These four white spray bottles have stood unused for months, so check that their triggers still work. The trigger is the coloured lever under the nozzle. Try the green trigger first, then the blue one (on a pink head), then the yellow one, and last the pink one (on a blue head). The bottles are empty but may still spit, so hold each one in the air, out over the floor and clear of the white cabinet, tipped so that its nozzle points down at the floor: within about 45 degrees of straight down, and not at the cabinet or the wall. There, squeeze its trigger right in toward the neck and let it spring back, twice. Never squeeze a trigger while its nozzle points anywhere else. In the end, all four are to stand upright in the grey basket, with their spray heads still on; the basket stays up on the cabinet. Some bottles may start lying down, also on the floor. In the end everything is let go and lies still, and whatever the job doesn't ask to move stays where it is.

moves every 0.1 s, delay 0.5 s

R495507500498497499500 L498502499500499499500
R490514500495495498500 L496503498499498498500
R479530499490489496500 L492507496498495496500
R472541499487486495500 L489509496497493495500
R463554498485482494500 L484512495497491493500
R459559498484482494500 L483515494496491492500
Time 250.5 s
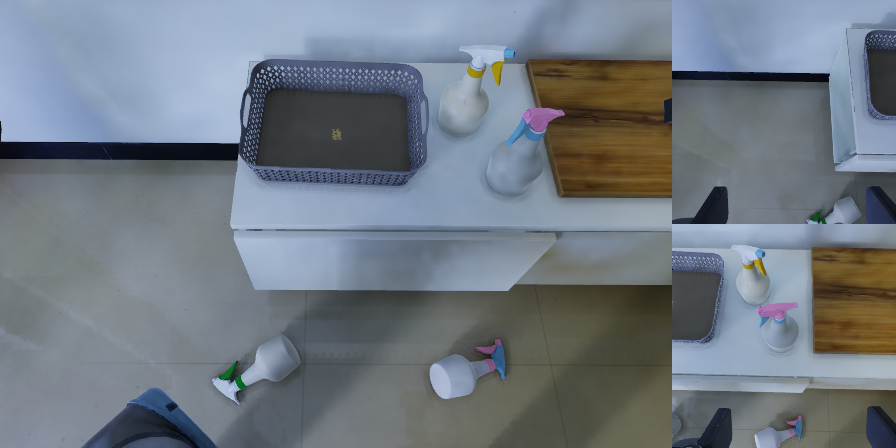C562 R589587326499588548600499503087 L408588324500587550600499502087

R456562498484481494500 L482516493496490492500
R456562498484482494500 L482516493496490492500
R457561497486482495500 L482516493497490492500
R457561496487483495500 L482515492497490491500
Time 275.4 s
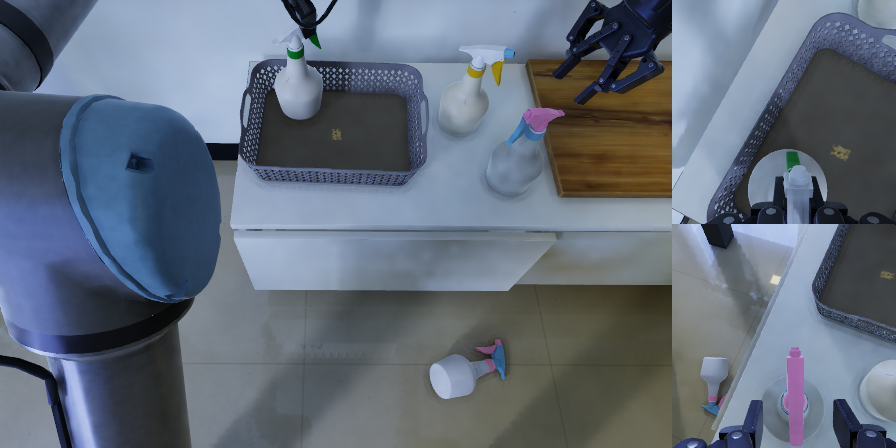C562 R586631376453586482464500593050 L490642416526596510545497411014

hold
hold
R496506499 L499501500499500500531
R493511498 L499500500499500500531
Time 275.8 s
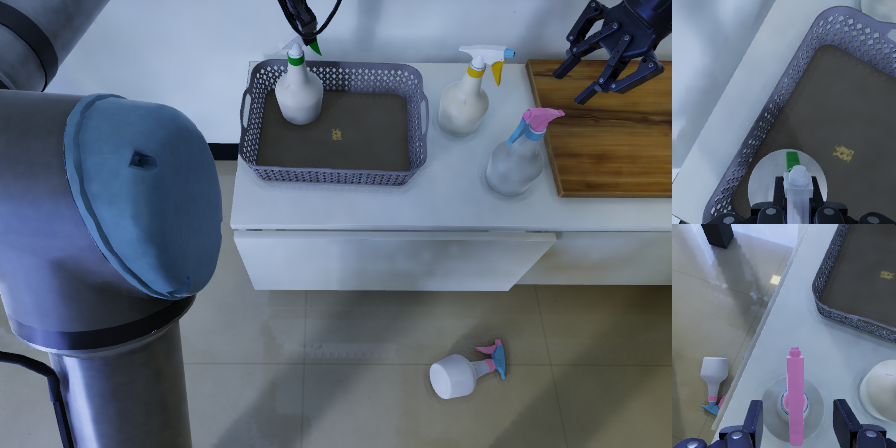C562 R586631376453586482464500593050 L490644416526596510546497411014

R486521495 L499499500500500500531
R483525494500500499500 L500498500500500500520
R482528493 L498490499500500500509
R484526494 L495481498
R489519495500500500460 L491468497
R491513496500500500460 L489458497
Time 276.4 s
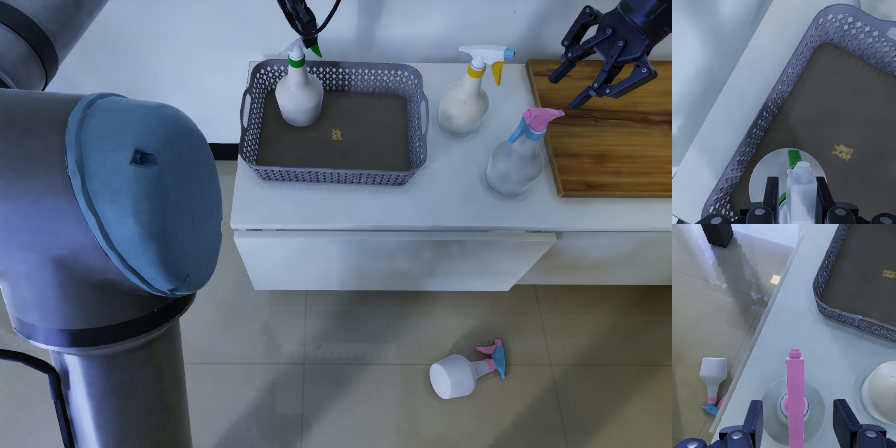C562 R584635375453586482464500593050 L490645416526596509546496411037

R496505498500500500460 L490459497
R497502499500500500470 L492467498
R499499500500500500485 L496482499
R499499500500500500488 L499491500
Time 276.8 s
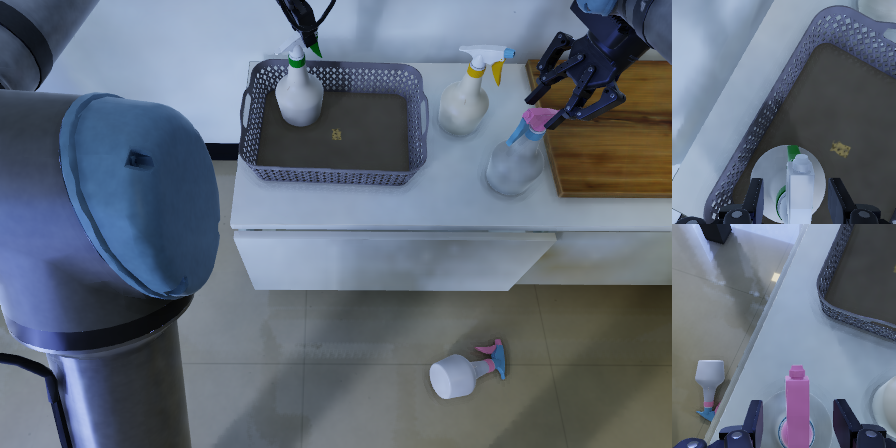C562 R579644373454587481464501593049 L489641415526596508546496411045

R500499500500500500488 L500498499
R500499500501500500488 L500498499
hold
hold
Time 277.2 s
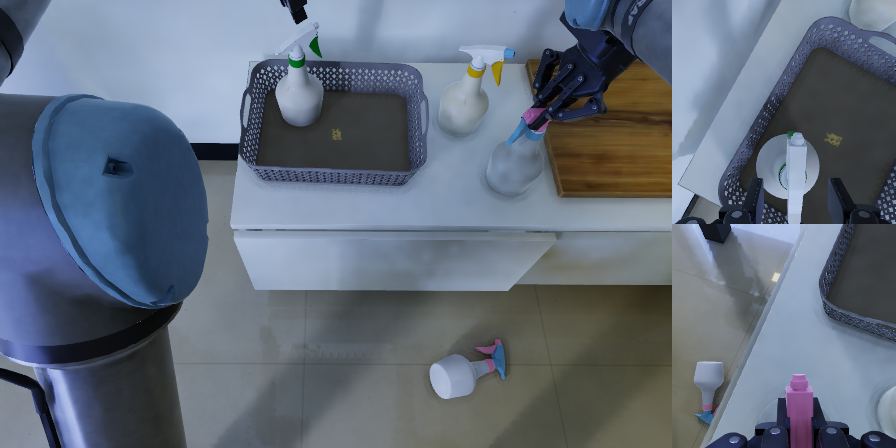C562 R578646372454587481464501593014 L485628415526596509546496411045

hold
hold
hold
hold
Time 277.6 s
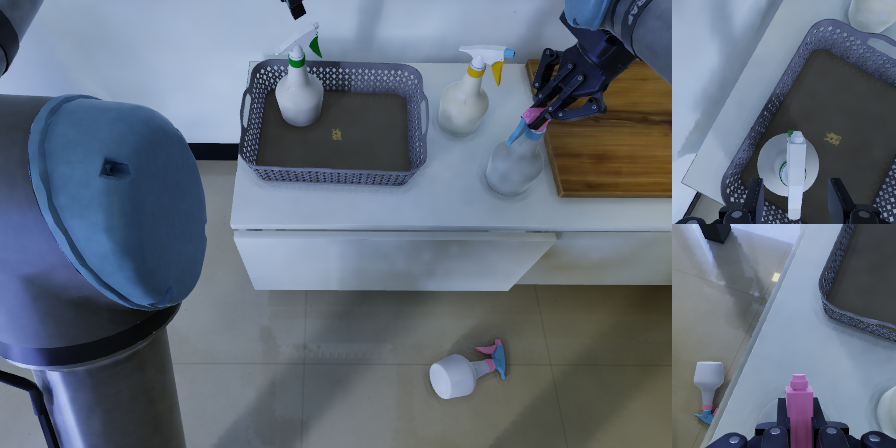C562 R578646373454587482464500593014 L485628414526596509546496411045

R500498500 L500500498
R500495500 L500501495499500499500
R500485500 L500502486496499496500
R499475500499500500490 L500503479493499493500
R491468493494503491490 L499506460488498488500
R482466485489505483490 L499509446484497484500
R473480476486510472490 L499509441482496484505
R470495472485513467490 L499508448483496486505
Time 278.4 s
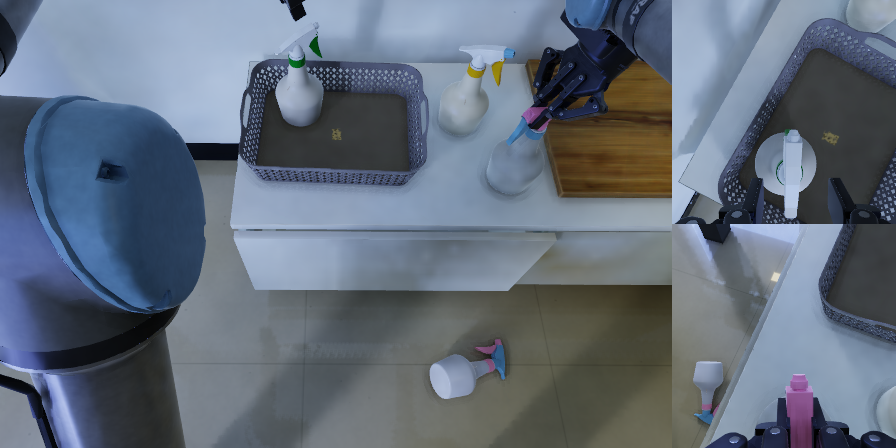C562 R578645372454587482464500593014 L485628413527596508546495411045

R464507468485519465490 L499507450482495487512
R460508466486523467490 L498508447481494486507
R453508462485530477490 L499508443479493486513
R449509458482535484490 L498508441479492486507
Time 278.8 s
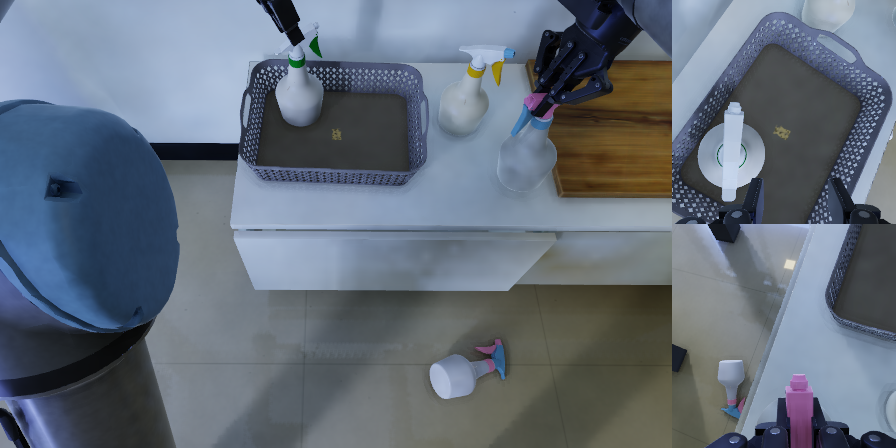C562 R572634368468591474471517594014 L485630395544590491545470416046

R446509457478539490490 L499508441477491487513
R445509458475540491490 L498507441477491487507
R445510458473540489490 L499508441476491487514
R445510458471539487490 L498508440476491488507
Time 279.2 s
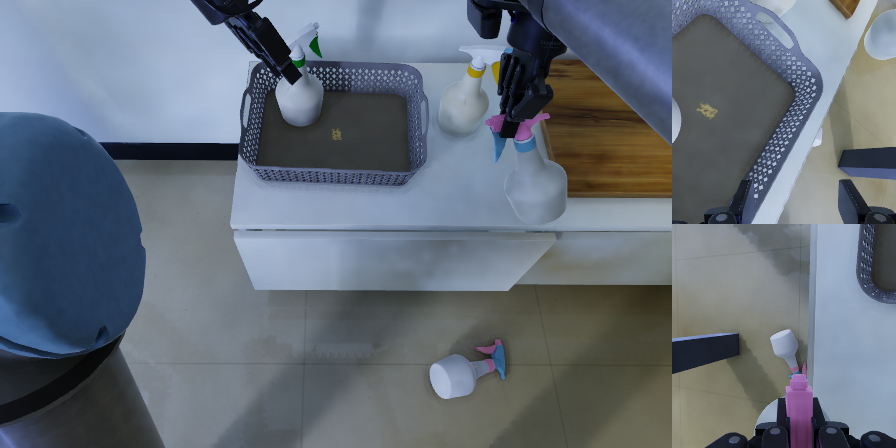C562 R560636357495592462503538592014 L485633379557579477544447428058

R444510458468536483490 L499508440474492489514
R444509459466534482490 L498507441474492490508
R444509459463531478490 L499507441473493490508
R445509460461530475490 L498508441473494490500
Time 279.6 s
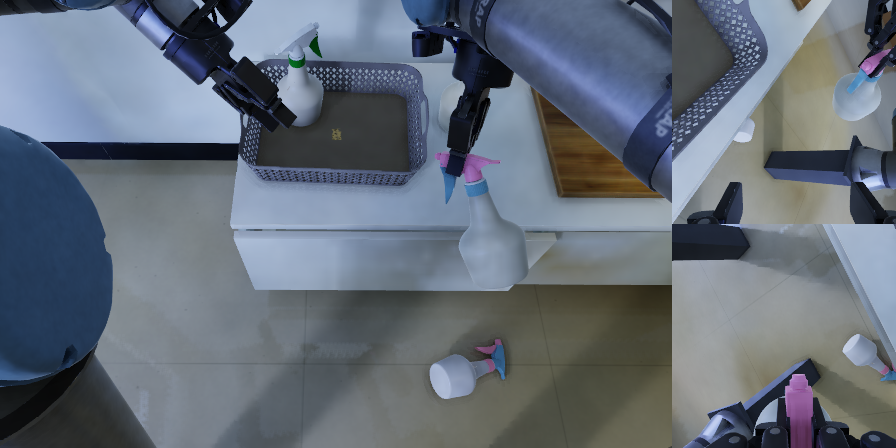C562 R538640340481578440555559559014 L484636354574556463538419455072

R450508463461525472490 L499507446475496490500
R455507467463522472490 L499507452478497491500
R468505476472515477490 L499505466484498493500
R477504483479511482490 L499504475488499495500
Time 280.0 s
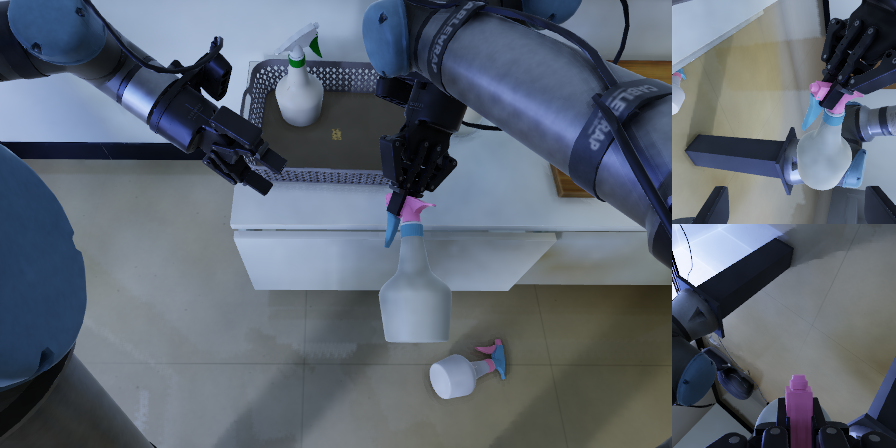C562 R517643325465554423583556502014 L484638332584532456530405488086

R489502492489505491490 L499502489494500498500
R495502496495502496490 L500501495
hold
hold
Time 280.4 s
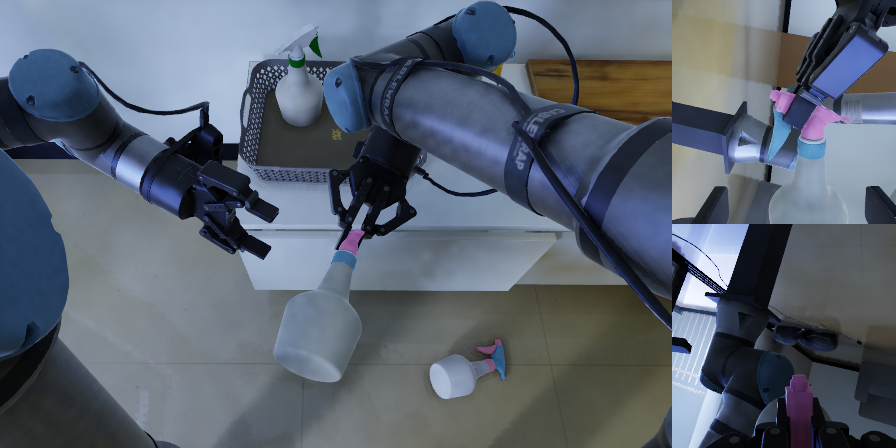C562 R501645313456529415590517459014 L483641314588509454519403517087

hold
hold
L506502498
L513502495
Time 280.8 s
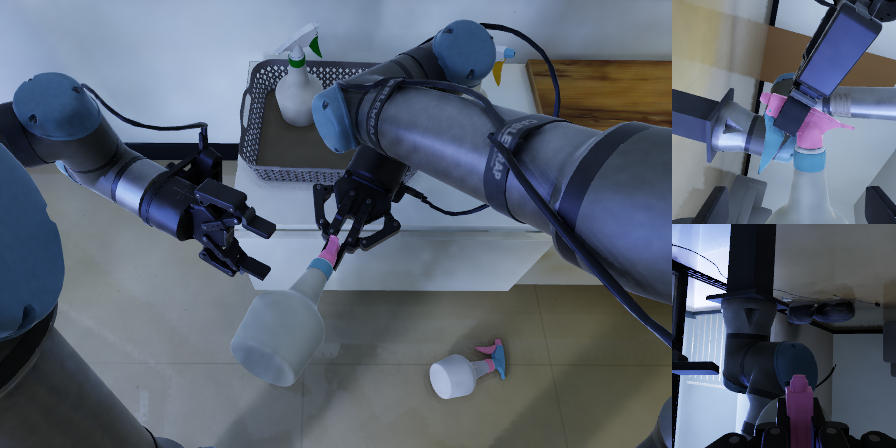C562 R498646311454525415588505454014 L483641311589505454517404522087

L525504489501500499500
L531503486
L533503484501500499493
L531502485501500500493
L523501487500500500483
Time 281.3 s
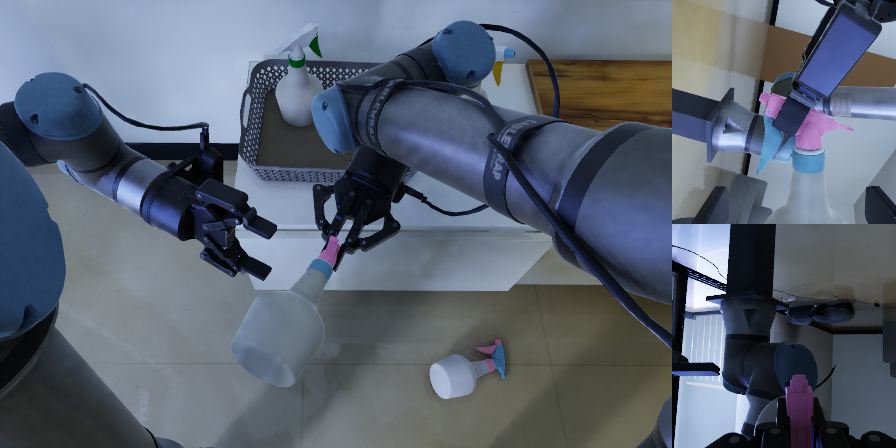C562 R498646311454525415589505454014 L484641311588505453517404522087

L516500491500500500490
L506499496500500500479
L502497499500500500488
L499496501500500500478
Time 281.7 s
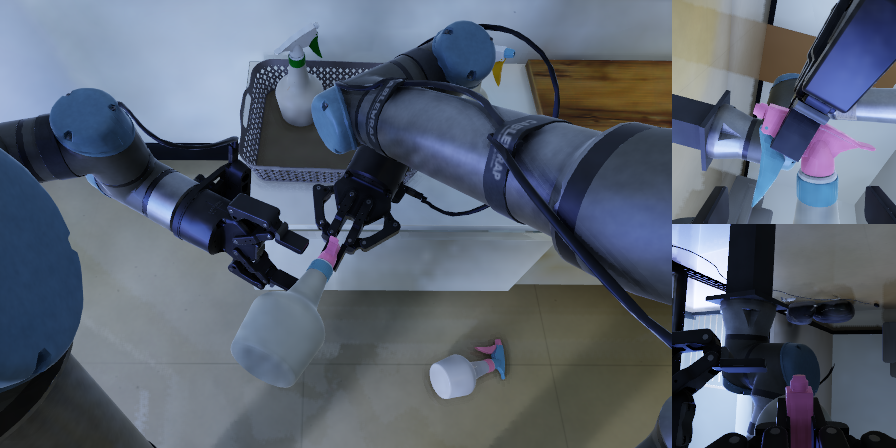C562 R498646311454525415589505454014 L495642306588505453516404521083

L498494503500500500488
L499495503501500500479
L499496503501500500488
L500497502501500500489
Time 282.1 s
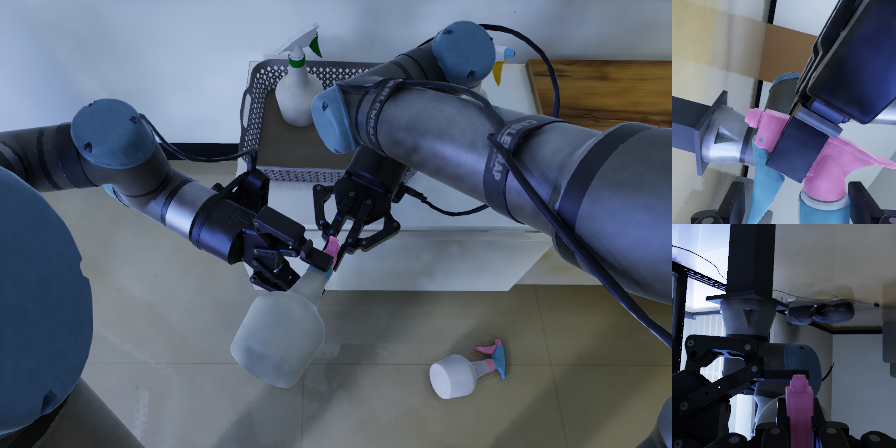C562 R498646311454525415589505454014 L500642303588505453516404521058

L500499502500500500492
L500499501500499500492
L500499501500499500492
hold
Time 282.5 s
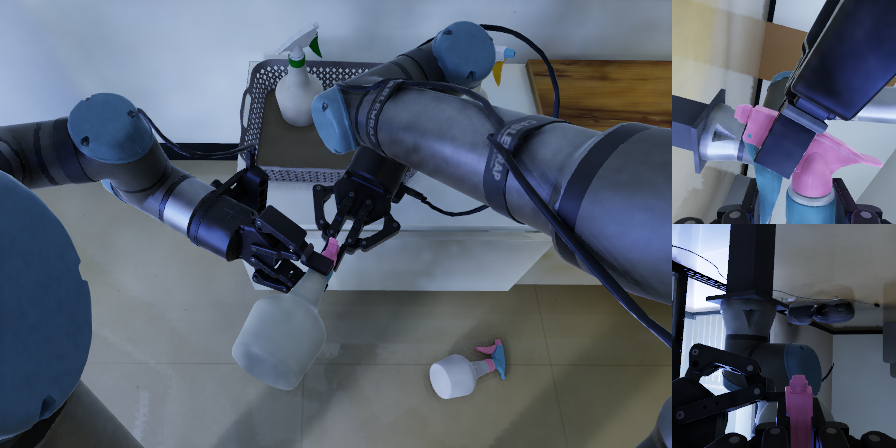C562 R498646311454525415589505454014 L499641304588505453516404521044

hold
hold
L500501501501500500514
L500502501
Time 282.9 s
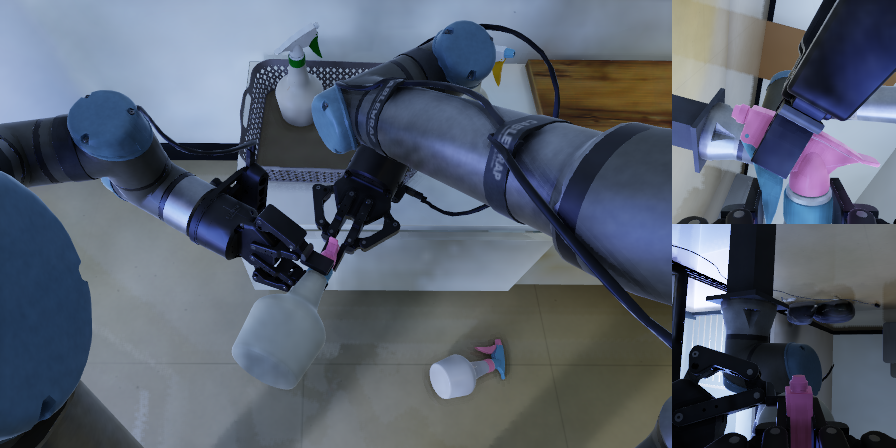C562 R498646311454525415589505454014 L499640304588505453516404521044

L500504500500500500508
L501505498
L502506497500500500504
L502506498500500500507
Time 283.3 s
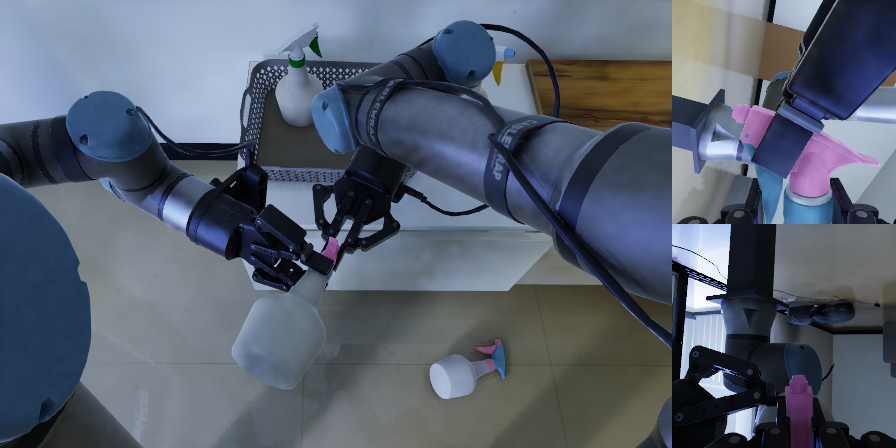C562 R498646311454525415588505454014 L499640304588505453516404521044

L502505499500500500519
L501503498499500500511
L500503498500500500511
L500502498
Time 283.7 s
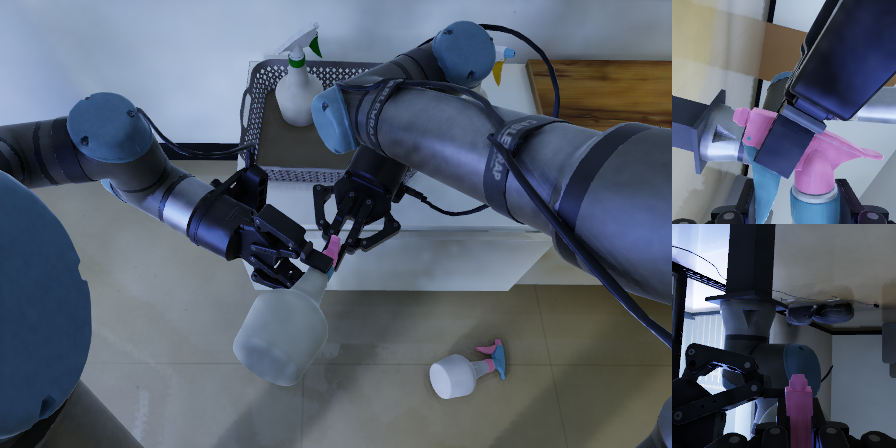C562 R498646311454525415589505454014 L499641304588505453516404521053

L500499499500500500486
L500497500500500500486
L499495501500500500476
L498494503500500500488
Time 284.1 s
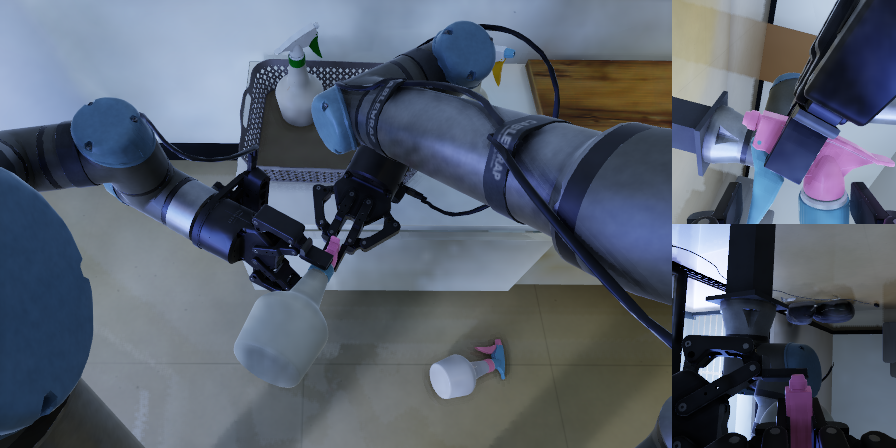C562 R498646311454525415589505454014 L500643303588505453516403521072

L498494502500500500478
L498497502500500500488
L499498501500500500489
L499499500500500500492
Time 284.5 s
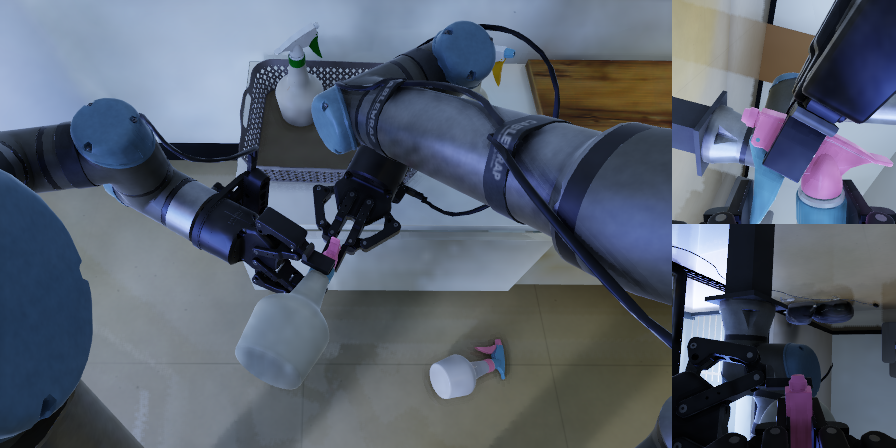C562 R498646311454525415589505454014 L500642303588505453516403521057

L500500500500500500492
L500500500500500500492
L500501500500500500514
L500503499
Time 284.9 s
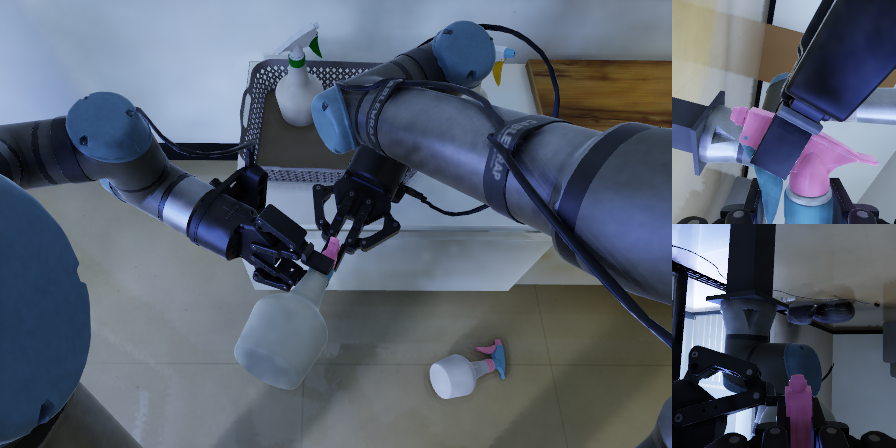C562 R498646311454525415588505454014 L499640304588505453516403521044

L500505499500500500508
L501506498
L501505498500500500504
L502506498500500500507
L502505499500500500518
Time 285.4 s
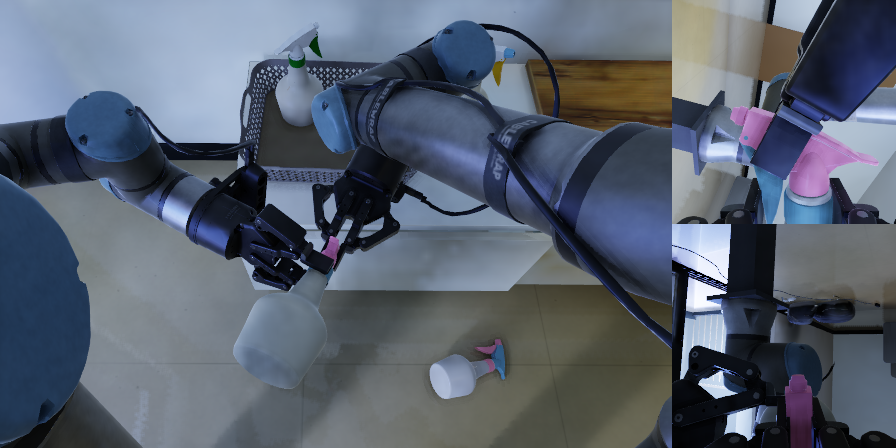C562 R498646311454525415588505454014 L499640304588505453516403521049

L501504498499500500510
L493502502500500500511
R500500500 L485501506
R501499502501500501490 L469499516
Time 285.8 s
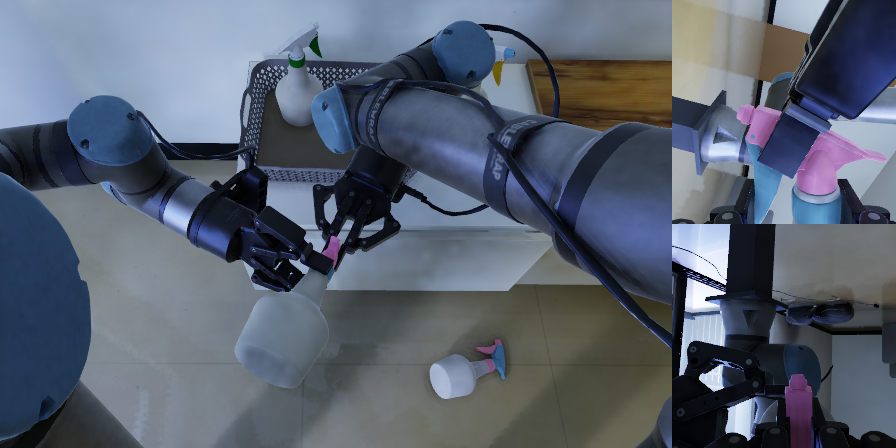C562 R498646311454525415589505454014 L499642304588505453516403520057

R501498503502500502490 L458498523500501500500
R503492522512498511490 L451496525501506499500
R506486540522497520490 L453496522502510498500
R509480560534494529490 L469497513504514496500
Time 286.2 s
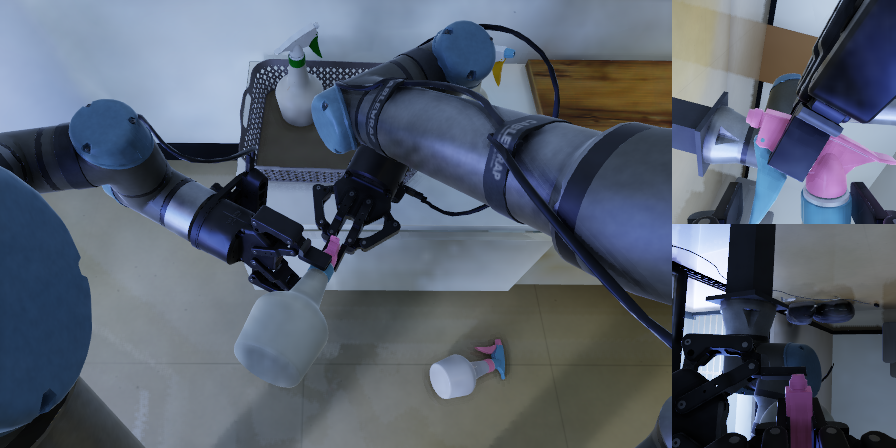C562 R498646311454525415589505454014 L498643304589505454516403520072

R511477564539492530490 L485498506504514495500
R511476569543488530490 L495498501505513494500
R512476569544486529490 L494498502504512494500
R512478570544483526490 L493498503504511494506
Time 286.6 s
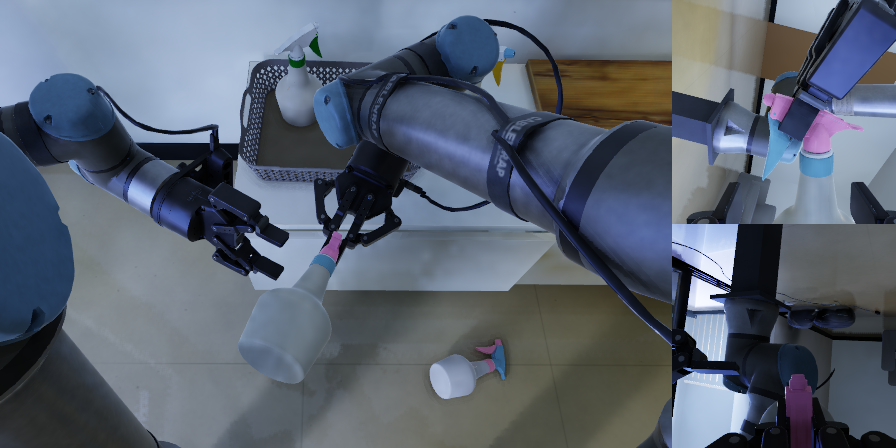C562 R498644315453528416588516456014 L484642312587505450516403519072

R512479569543482523490 L494499503504511494506
R512479570542481519490 L494498502504511493508
R513479570542481517490 L495498502503511493500
R513481571541479514490 L495498502502511493506
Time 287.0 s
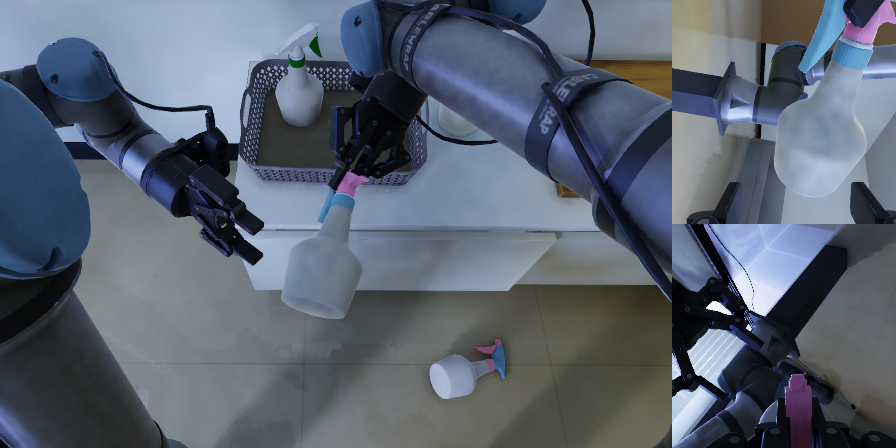C562 R502636339448548430577563486014 L478640315578503437512401511072

R512482571541479512490 L494499502502511494500
R511487572541476508490 L493498502503511493506
R512490573542475506490 L493498503503511493500
R511496567540475503490 L494498503502510493500
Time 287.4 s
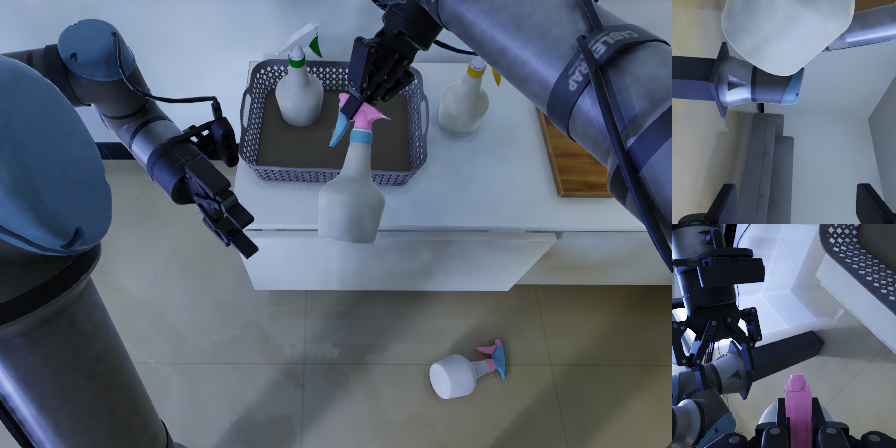C562 R507627367445569452550573547014 L475639316567500426504400504081

R511498560536476501490 L495499503501510494500
R508500543527482499490 L496499502501507495500
R506499532520486498490 L497499501501506496500
R503501515509494499490 L498500500500503498500
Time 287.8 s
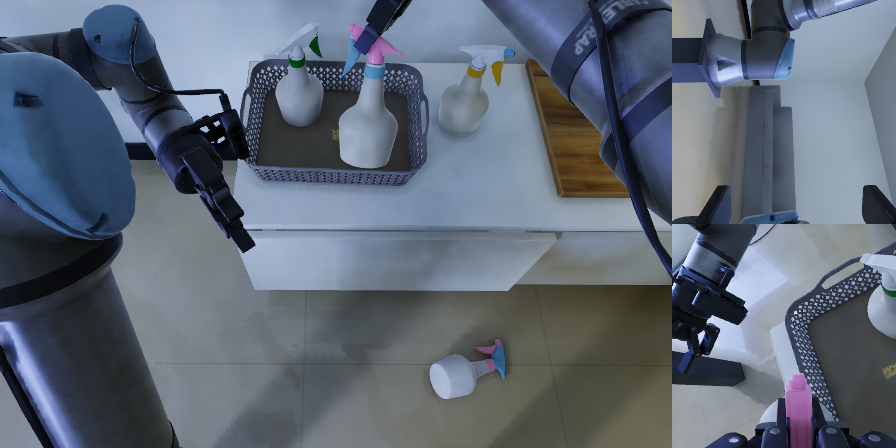C562 R511621389446580473525546585014 L473639317558498419497400501085

R502502507504497499490
hold
hold
hold
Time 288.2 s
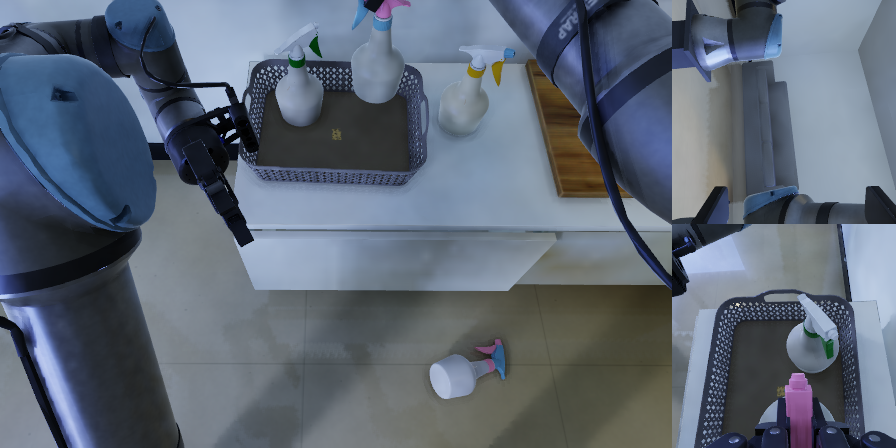C562 R514620409450586494499506600014 L471638318549496413490401499087

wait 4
R500506500
R500512500499500501490
R500524500498500502490
R499532500498500503490
R499538500
R500538500
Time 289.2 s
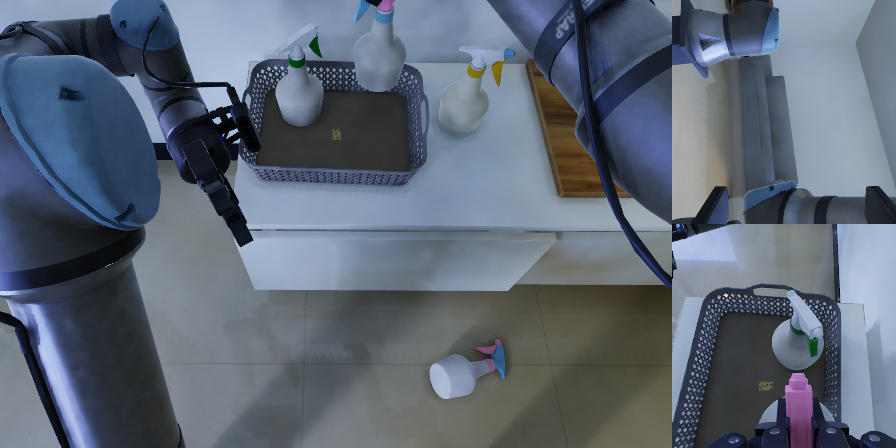C562 R515621412451587497495500600014 L471638318547495412489401500087

R500535501
R500531500
R500522500
R500516500
